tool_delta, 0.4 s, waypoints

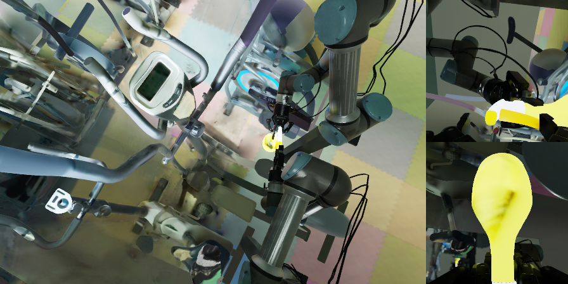R 321 1137 287, -13 42 -90, 99 0 -14, 30. L 317 1082 227, 14 -1 99, 11 99 -1, 88. Camera 2052, 0 97 23, 100 0 0

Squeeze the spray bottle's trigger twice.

R500500500500500500470 L499501510499500501500
